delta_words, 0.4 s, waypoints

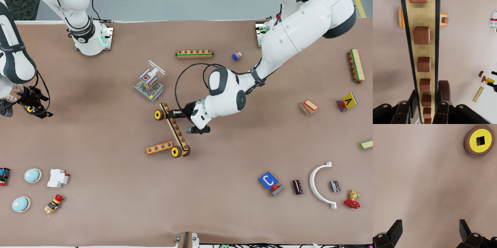R -667 947 442, 18 98 7, -42 1 91, 86. L -88 922 383, -76 64 10, -64 -72 -27, 31. Camera 1038, -2 94 35, 100 2 0

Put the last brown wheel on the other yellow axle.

R left 107 down 20 away 23 cw 29 tipleft 9 close 1 L right 0 close 31
